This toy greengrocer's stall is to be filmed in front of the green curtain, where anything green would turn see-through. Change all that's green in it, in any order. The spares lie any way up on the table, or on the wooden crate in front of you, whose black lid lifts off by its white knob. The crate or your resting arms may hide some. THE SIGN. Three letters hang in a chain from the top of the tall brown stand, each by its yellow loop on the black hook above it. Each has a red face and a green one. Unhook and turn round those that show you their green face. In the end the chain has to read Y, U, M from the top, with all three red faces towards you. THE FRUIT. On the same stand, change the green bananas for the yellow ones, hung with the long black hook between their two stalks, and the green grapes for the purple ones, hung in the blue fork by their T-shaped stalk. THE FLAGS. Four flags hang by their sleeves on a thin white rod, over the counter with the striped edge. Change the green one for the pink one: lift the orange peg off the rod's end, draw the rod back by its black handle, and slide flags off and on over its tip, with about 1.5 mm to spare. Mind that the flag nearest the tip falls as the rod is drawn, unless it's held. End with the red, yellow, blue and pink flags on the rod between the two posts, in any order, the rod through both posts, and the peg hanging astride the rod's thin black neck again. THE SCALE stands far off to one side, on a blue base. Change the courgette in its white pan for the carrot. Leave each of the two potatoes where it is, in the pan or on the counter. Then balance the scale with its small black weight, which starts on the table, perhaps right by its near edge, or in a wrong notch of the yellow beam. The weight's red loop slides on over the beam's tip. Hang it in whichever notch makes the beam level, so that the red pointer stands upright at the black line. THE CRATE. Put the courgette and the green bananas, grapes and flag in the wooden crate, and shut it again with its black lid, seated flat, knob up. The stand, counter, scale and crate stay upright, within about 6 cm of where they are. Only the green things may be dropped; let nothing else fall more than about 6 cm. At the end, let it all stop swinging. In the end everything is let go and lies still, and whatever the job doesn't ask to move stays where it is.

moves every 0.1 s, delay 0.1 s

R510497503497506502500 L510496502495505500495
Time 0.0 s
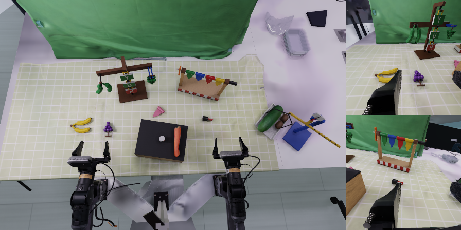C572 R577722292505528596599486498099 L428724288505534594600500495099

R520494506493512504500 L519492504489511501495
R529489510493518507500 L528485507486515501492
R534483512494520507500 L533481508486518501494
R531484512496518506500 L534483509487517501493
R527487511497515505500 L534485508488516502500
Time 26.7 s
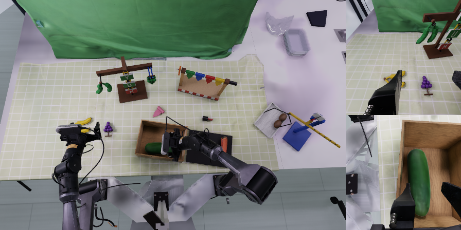C572 R509735286452588506513500599063 L420712305499563577600500501097

R514473507501506500500
R526482512500512500500
R536487517501517500500
R551492518501524500507
R563497516500529499507
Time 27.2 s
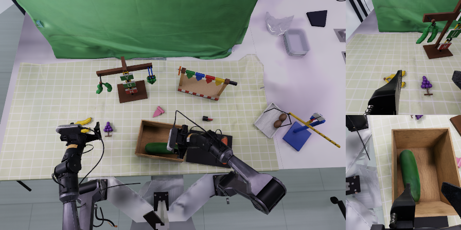C572 R518727290453587514527499596064 L420712305499563577600500501097

R571502511499534499507
R575504507498537499505
R574508499498539499506
R572510493499540499500
R568513486499540499506
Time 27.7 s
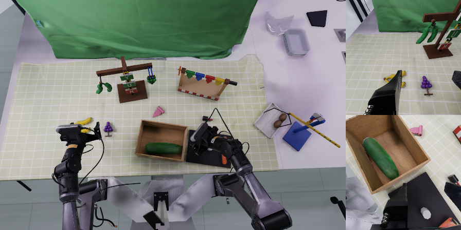C572 R546728295466587535571500571076 L420712305499563577600500501097

R564515482499540499505
R559518477498540499506
R554521474498540500500
R546522472498538500500
R540522472499535500500
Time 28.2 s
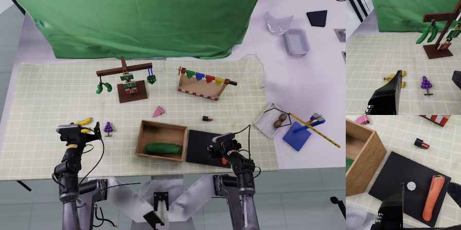C572 R571735288491588547598500520084 L420712305499563577600500501097

R530518477498528500500
R522515481498522500500
R512509489498512500500
R507504494499506500500
R504501498
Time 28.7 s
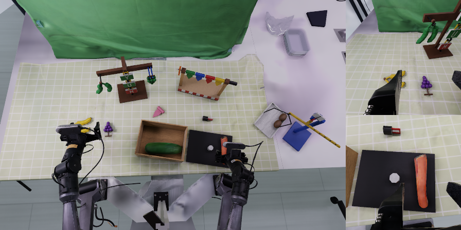C572 R581741281506588546599501486084 L420712305499563577600500501097

R502500499
hold
hold
hold
hold
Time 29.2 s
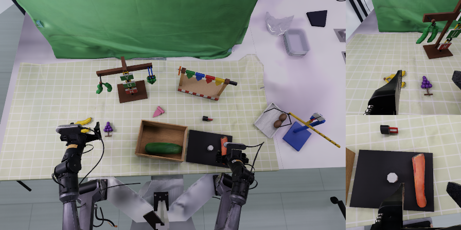C572 R582742281507588546599500486084 L420712305499563577600500501097

hold
hold
R499512505499501500476
R498524511498502500476
R500529515499503500487
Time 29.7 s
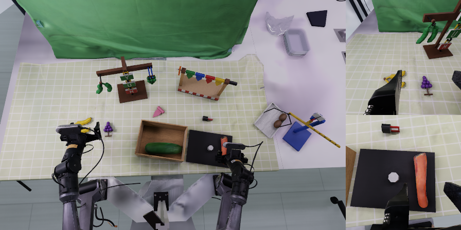C572 R580744281505589545599501487067 L420712305499563577600500501097

R504526518501503499500
R505516518504502498500
R504509516505501498500
R502504511504500499500
R502502507
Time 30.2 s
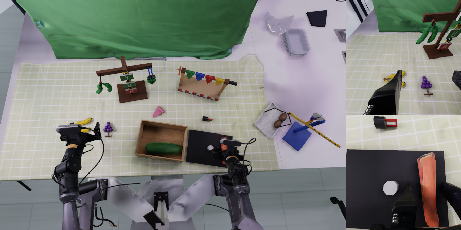C572 R581752286507589546599501483060 L420712305499563577600500501097

R501501504
R500500503
R501500502
R501500502
hold
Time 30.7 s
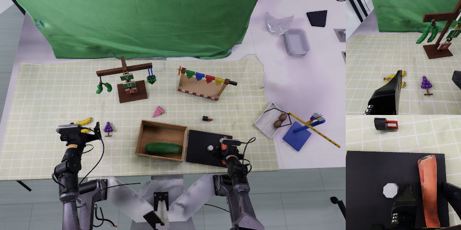C572 R581752287507588546599501484060 L420712305499563577600500501097

hold
hold
hold
hold
R500500500500500500460
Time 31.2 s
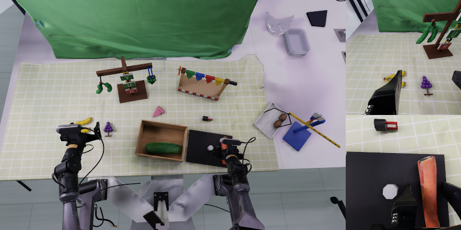C572 R581752288507588547599501484060 L420712305499563577600500501097

R500500500500500500460
R500500500500500500475
R500500500500500500491
R500501499500501500491
R500501499500501500491
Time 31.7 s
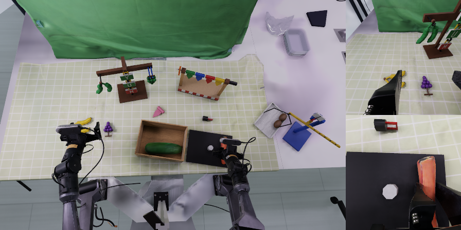C572 R581752288507588547599500484029 L420712305499563577600500501097

hold
hold
hold
hold
R500488500
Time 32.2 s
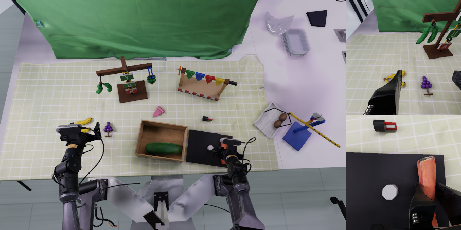C572 R581752288508588547599500483029 L420712305499563577600500501097

R501476500501500499490
R508473501500504498490
R516473505501508497490
R527480508503513495490
R536485510505517494490
